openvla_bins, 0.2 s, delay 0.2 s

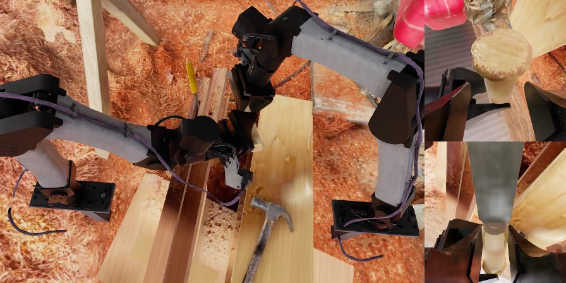R 82 -76 746, -33 49 80, 92 -1 38, 30. L 86 -38 717, 87 -17 47, -33 52 79, 66. Camera 781, 1 -44 -90

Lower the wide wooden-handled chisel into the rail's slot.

128 128 128 128 128 128 0 128 128 128 128 128 128 198
